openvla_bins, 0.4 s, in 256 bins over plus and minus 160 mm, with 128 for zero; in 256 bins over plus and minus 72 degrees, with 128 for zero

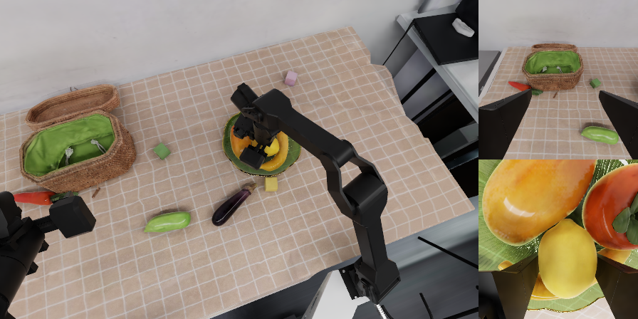R 77 -44 788, 8 26 96, 50 -84 19, 56. L -345 80 457, -26 -45 85, 95 -30 13, 86. Camera 756, 0 -38 -93

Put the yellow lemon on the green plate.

128 128 128 128 128 128 46 128 128 128 128 128 128 255
